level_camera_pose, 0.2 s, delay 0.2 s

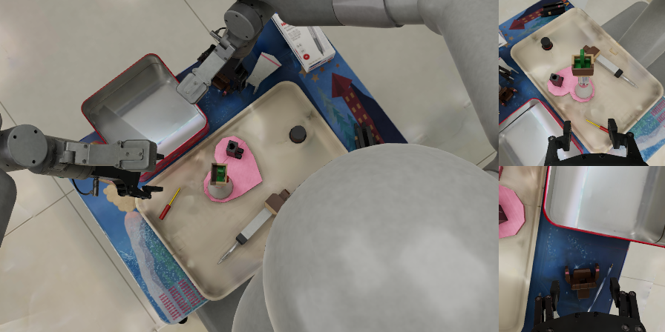R -58 1178 369, -25 96 -13, -79 -12 61, 64. L -161 1030 154, 64 77 -1, -1 0 -100, 48. Camera 1241, 0 99 16, 100 0 0
R485794342475596487421488561064 L460757289564577499499500400048

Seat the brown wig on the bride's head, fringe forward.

R485797342474596487421488561065 L460757288564577499499500400048
